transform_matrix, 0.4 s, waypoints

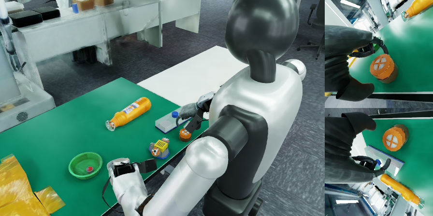R 356 -160 79, 4 -1 -100, 93 36 3, 82, tips 36 84 126, 40 166 138, 23 110 67, 1 114 69, -21 114 67. L 383 219 34, 0 1 -100, -98 21 0, 80, tips 63 -78 137, 76 -157 141, 47 -101 73, 25 -111 71, 5 -114 70. Camera -179 653 886, 53 -62 -58, -76 -65 0
right matrix: -0.357 0.933 0.038 0.356 0.934 0.358 -0.014 -0.160 -0.027 0.030 -0.999 0.079; gripper: 0.082; thumb: 0.036 0.084 0.126; index: 0.040 0.166 0.138; middle: 0.023 0.110 0.067; ring: 0.001 0.114 0.069; little: -0.021 0.114 0.067
left matrix: -0.208 -0.978 0.002 0.383 -0.978 0.208 0.007 0.219 -0.007 0.000 -1.000 0.034; gripper: 0.080; thumb: 0.063 -0.078 0.137; index: 0.076 -0.157 0.141; middle: 0.047 -0.101 0.073; ring: 0.025 -0.111 0.071; little: 0.005 -0.114 0.070

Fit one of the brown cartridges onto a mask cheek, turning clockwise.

right gripper: 0.086; thumb: 0.036 0.085 0.126; index: 0.040 0.165 0.138
left matrix: -0.216 -0.976 -0.005 0.382 -0.976 0.216 0.002 0.217 -0.001 0.005 -1.000 0.024; gripper: 0.052; thumb: 0.073 -0.104 0.124; index: 0.074 -0.149 0.141
